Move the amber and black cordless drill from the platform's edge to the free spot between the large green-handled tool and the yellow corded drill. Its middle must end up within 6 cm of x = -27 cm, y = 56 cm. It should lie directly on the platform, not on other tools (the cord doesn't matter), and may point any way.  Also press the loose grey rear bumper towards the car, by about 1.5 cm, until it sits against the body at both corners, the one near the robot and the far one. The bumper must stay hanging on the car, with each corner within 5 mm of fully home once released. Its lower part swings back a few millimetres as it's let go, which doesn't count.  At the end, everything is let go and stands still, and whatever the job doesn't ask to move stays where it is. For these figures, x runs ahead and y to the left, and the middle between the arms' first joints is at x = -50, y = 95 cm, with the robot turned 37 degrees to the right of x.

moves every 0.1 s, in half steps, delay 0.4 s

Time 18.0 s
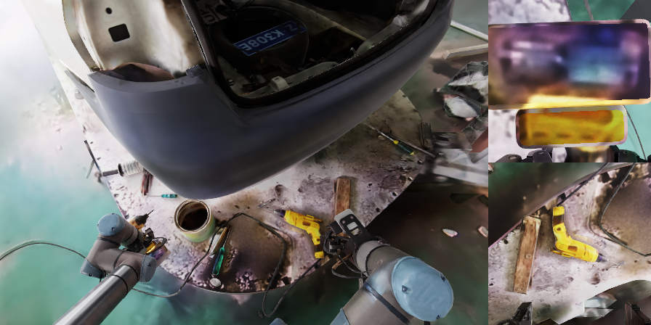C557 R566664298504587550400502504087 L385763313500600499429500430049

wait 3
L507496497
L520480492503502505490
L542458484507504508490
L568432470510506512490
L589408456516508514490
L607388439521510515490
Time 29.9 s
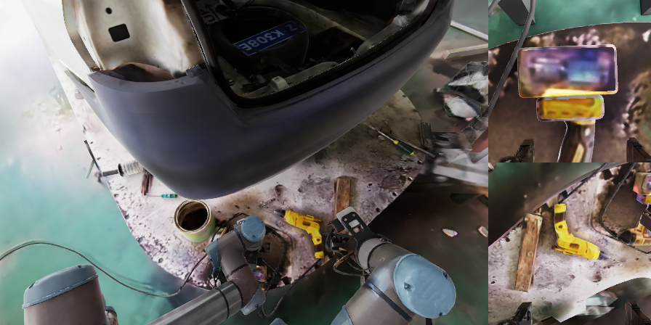C557 R568662301505586551400503504087 L503752306500600500401500510088

R622406667533512491500
R632404688539512492500
R648398718545514491500
R618420677537510491500
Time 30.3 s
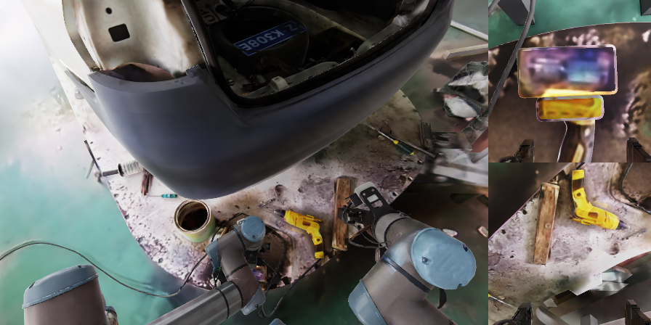C557 R581651317511580559401507510087 L503752306500600500401500510088

R623422692541510492500
R620430702544510493500
R626434721548510494500
R599452677540506496500
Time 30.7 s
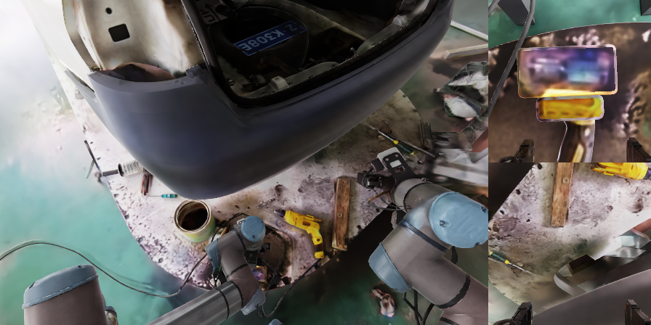C557 R597640339518569570402508517087 L503752306500600500401500510088

R594462680542506497500
R587472676542504497500
R584482682546504497500
R576492678546502497500
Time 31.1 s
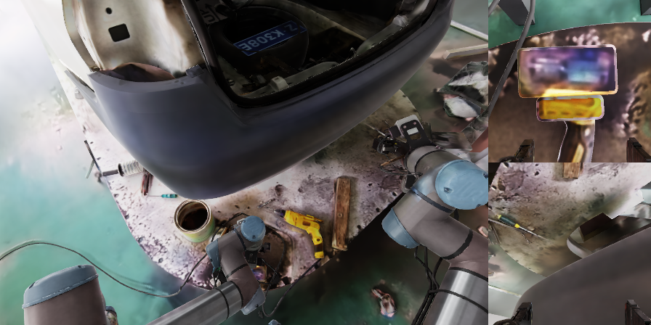C557 R612631362523555580403508522087 L503752306500600500401500510088

R565502663543500499500
R550508640539500500500
R538512610531498500500
R524512579522498501500
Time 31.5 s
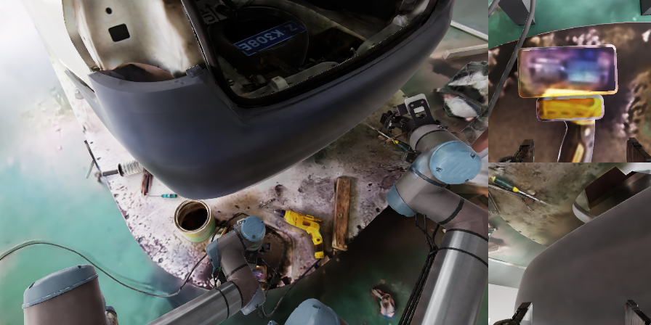C557 R623627384526540588403505526087 L503752306500600500401500510088

R516508550514498501500
R508506530508500500500
R505504515
R502502509
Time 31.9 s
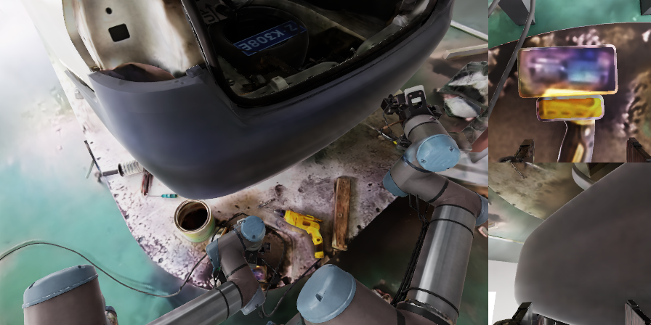C557 R630628401526525593404501526087 L503752306500600500401500510088

R501500504
hold
hold
hold
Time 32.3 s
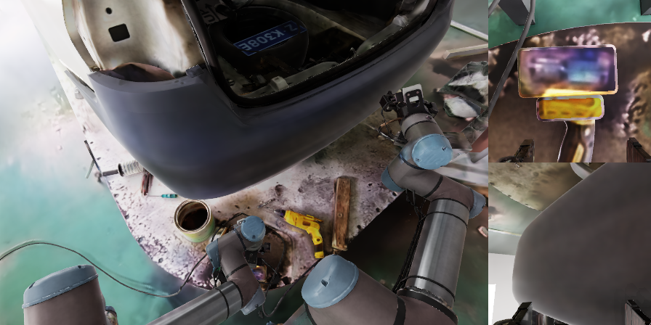C557 R631629406525521594403500526087 L503752306500600500401500510088

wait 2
R495500503
R492500509
R489502514
R488502516
R491502514
R491502514
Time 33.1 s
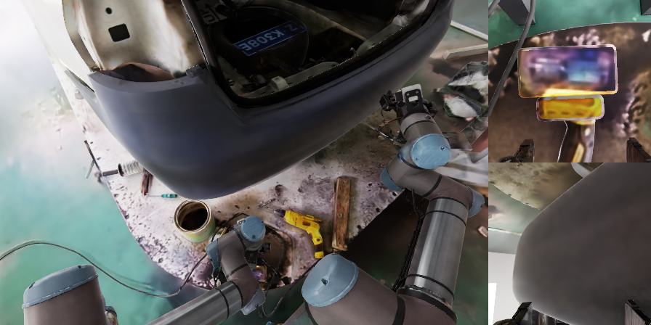C557 R631629406526521594404500526087 L503752306500600500401500510088

R491500512
R491500512
R491500512
R492502510
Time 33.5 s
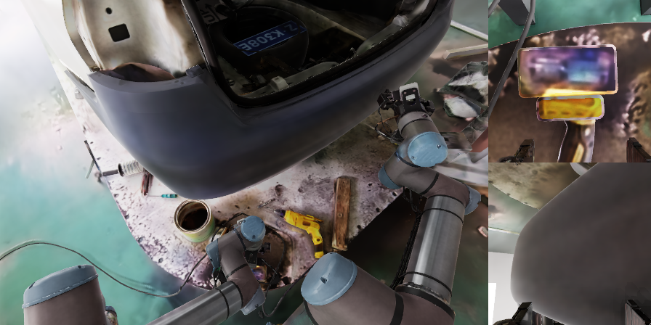C557 R630629408526521594404500526087 L503752306500600500401500510088

R492502510
R492502510
R492500509
R492500509
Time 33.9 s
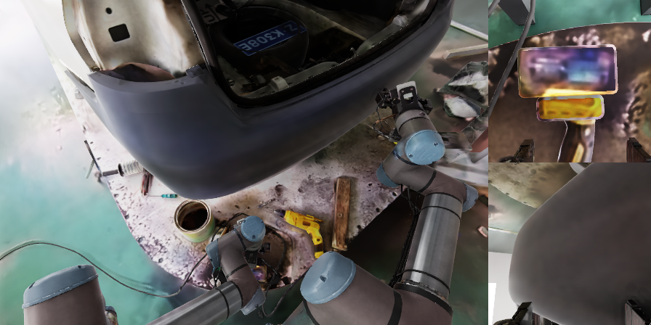C557 R629628410526521594404500526087 L503752306500600500401500510088

R492502509
R490502508
R492502509
R492502509
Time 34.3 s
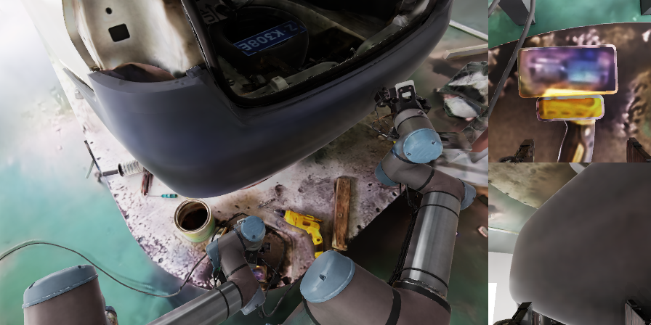C557 R628628411526520594404500527087 L503752306500600500401500510088

R492502509
R492502509
R492504509
R492504509
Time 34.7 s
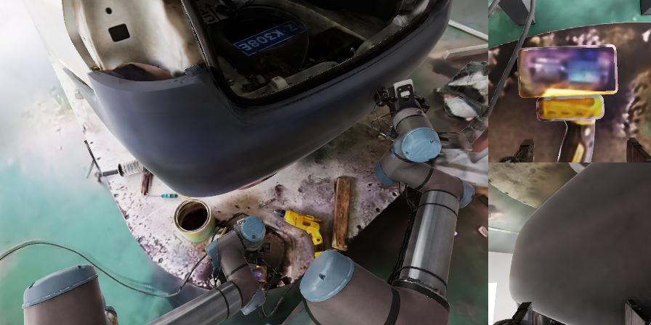C557 R628628411526520594404500527087 L503752306500600500401500510088

R490504508
R490504508
R492502507
R493502505
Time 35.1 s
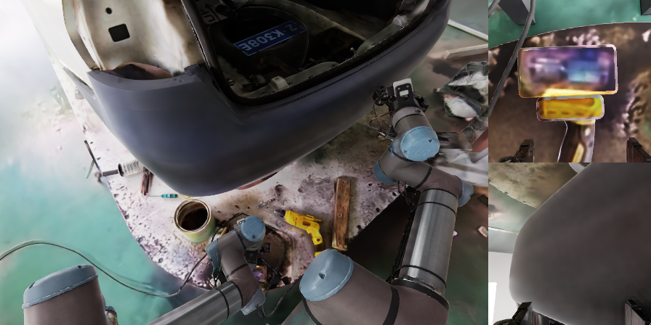C557 R627628412526520594404500527087 L503752306500600500401500510088

R495502505
R495502503
R495502503
R493502503
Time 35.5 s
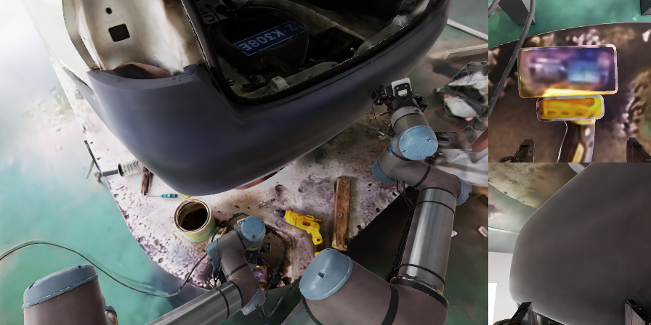C557 R627628413526520594404500527087 L503752306500600500401500510088

R493502503
R493502503
R493502503
R493502503
R493502503
R493502503
R493502503
R508502471
R530502408
R539502375
R539498384
R524498415
R513500450
R506500473
R503498486
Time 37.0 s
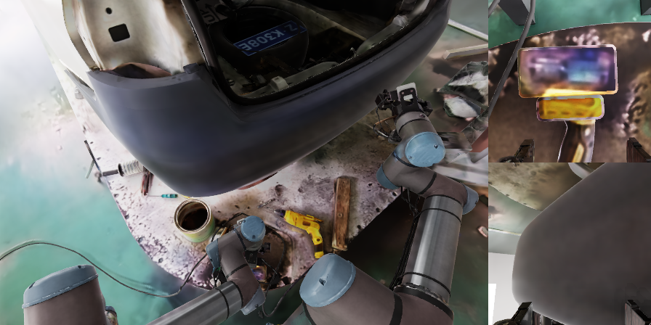C557 R629629406526521594404500526087 L503752306500600500401500510088

R502498492
hold
hold
hold
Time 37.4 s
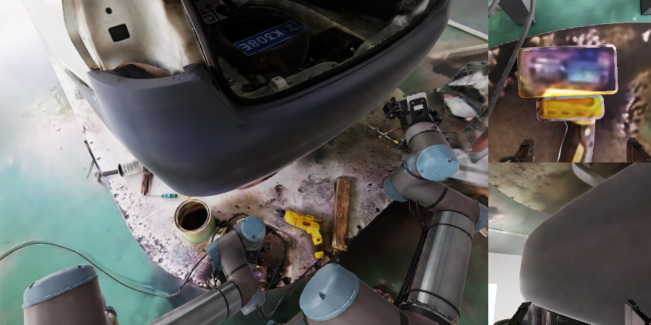C557 R631629398526521594404500526087 L503752306500600500401500510088

R499500504
R499500504
R499500504
R499502504
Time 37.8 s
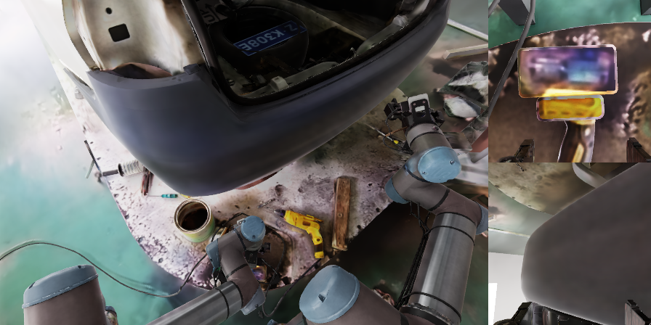C557 R632629397526521594404500526087 L503752306500600500401500510088

R499504504
hold
hold
hold
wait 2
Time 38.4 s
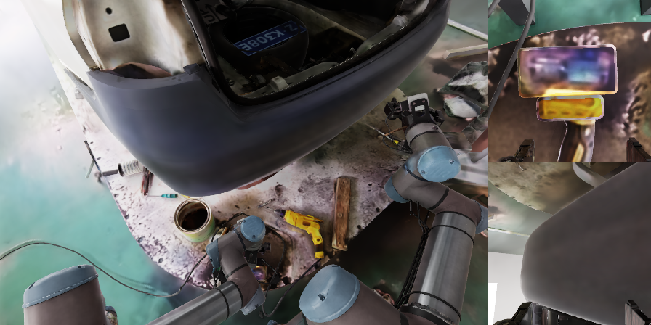C557 R631628397526521594404500526087 L503752306500600500401500510088

hold
hold
hold
hold
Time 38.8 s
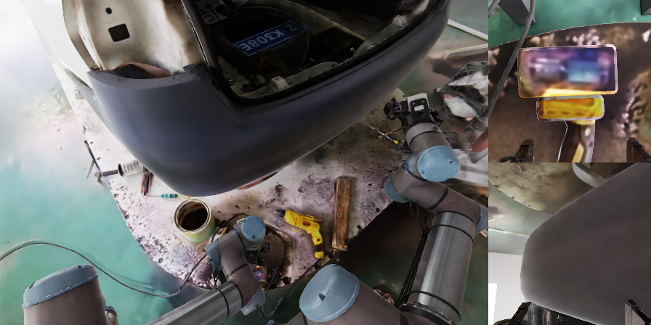C557 R631629397526521594404500526087 L503752306500600500401500510088

hold
hold
hold
hold
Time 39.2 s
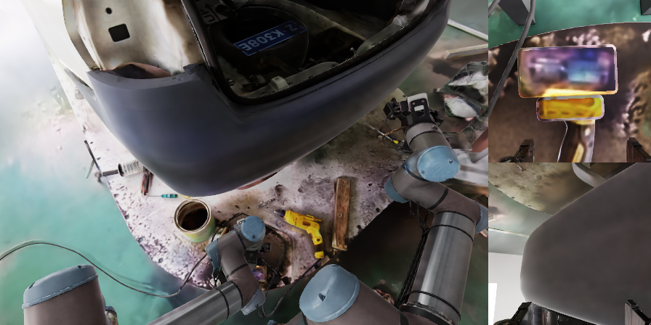C557 R631629397526521594404500526087 L503752306500600500401500510088

hold
hold
hold
hold
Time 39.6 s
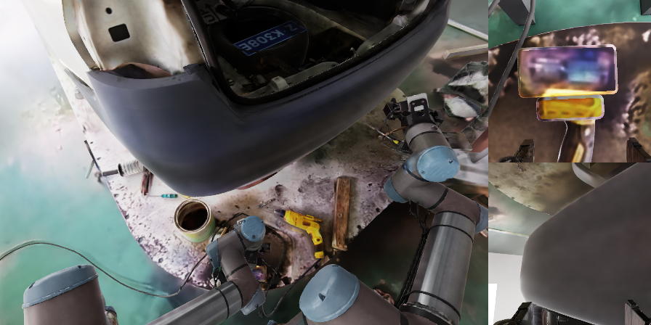C557 R631629397526521594404500526087 L503752306500600500401500510088

done
